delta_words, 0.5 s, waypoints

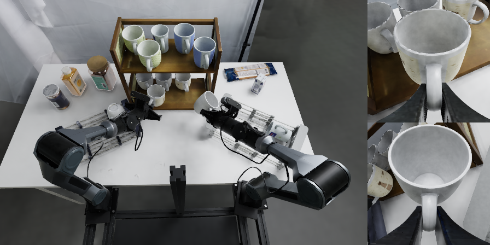R 105 730 451, -42 59 69, 78 62 -6, 13. L -147 779 526, 27 59 76, 92 7 -38, 12. Camera 900, 0 87 49, 100 0 0

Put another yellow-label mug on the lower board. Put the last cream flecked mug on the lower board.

R left 45 down 40 away 51 tipaway 6 ccw 5 tipright 24 close 13 L right 16 down 44 away 29 tipaway 4 ccw 15 tipright 5 close 12
